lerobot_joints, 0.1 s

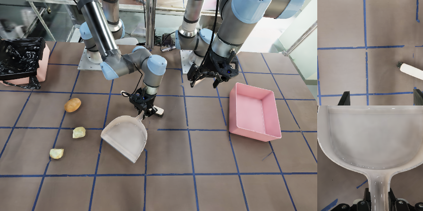R joints 119 -68 104 -136 -109 62, 519 -34 115, 28 -20 -94, -57 -82 0, 27. L joints -93 -92 -86 -91 89 -3, 506 210 362, 2 -2 -100, 2 -100 2, 88. Camera 860 -6 820, -50 8 -86, 2 100 8
{"right_j1.pos": 119.0, "right_j2.pos": -68.4, "right_j3.pos": 104.0, "right_j4.pos": -135.9, "right_j5.pos": -108.8, "right_j6.pos": 61.9, "right_grip.pos": 31, "left_j1.pos": -93.1, "left_j2.pos": -91.8, "left_j3.pos": -85.6, "left_j4.pos": -90.5, "left_j5.pos": 89.2, "left_j6.pos": -2.9, "left_grip.pos": 100}

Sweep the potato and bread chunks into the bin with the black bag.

{"right_j1.pos": 116.5, "right_j2.pos": -73.2, "right_j3.pos": 106.7, "right_j4.pos": -135.5, "right_j5.pos": -107.8, "right_j6.pos": 56.5, "right_grip.pos": 0, "left_j1.pos": -96.4, "left_j2.pos": -91.0, "left_j3.pos": -89.2, "left_j4.pos": -86.3, "left_j5.pos": 90.8, "left_j6.pos": -11.0, "left_grip.pos": 100}
